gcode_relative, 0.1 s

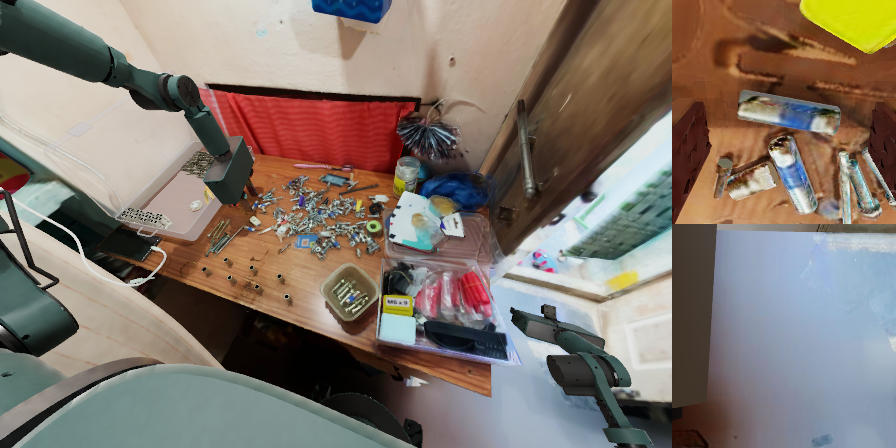R 598 -409 -308, 58 -2 -81, 0 -100 2, 86. L 562 417 31, 0 -1 -100, 96 29 0, 46. Base. Head 20 55. Camera 257 19 467, 53 27 -80, 32 -94 -10

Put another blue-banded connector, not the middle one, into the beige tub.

T2 G91 G1 X0.0 Y0.0 Z0.0 A0.0 B0.0 C0.0 S45.5
